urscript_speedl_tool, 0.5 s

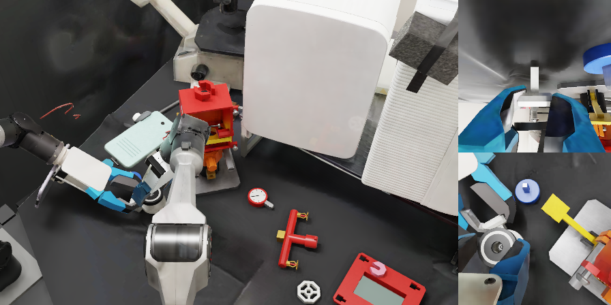R -180 1028 713, -37 89 26, 65 5 76, 53. L -219 1071 722, 77 62 -15, 18 2 98, 32. Camera 1119, 0 78 63, 100 0 0

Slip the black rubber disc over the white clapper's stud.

speedl(in_tool([0.000, -0.006, -0.001, 0.00, 0.00, -0.01]), a=5) # right
rq_move(232) # right
speedl(in_tool([-0.001, -0.001, 0.001, 0.01, 0.00, 0.01]), a=5) # left
rq_move(255) # left
